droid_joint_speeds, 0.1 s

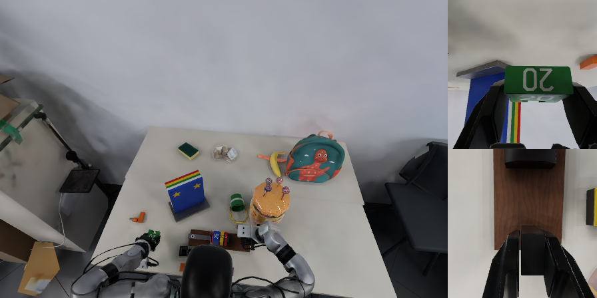R joints -47 -64 39 -13 13 36 67, 254 -134 31, 1 42 -91, 100 -1 0, 14. L joints -87 121 -121 -38 89 3 -13, 230 257 65, 71 -7 -70, 9 100 -1, 45. Camera -78 -38 1030, 64 3 -77, 8 -100 3

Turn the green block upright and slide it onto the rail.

[0.00, 0.00, 0.00, 0.00, 0.00, 0.00, 0.00, 1.00, -0.12, -0.26, 0.00, -0.34, -0.69, 0.24, -0.87, 1.00]
